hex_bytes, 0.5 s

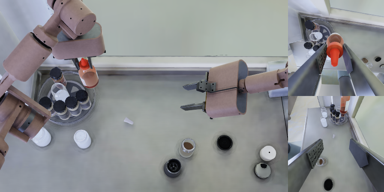R 129 967 389, -70 70 11, 15 -1 99, 58. L -184 961 497, 1 100 1, 99 -1 11, 32. Camera 1230, 0 93 38, 100 0 0

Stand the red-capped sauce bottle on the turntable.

8008008008008008004C49785828A88277BD994FFF
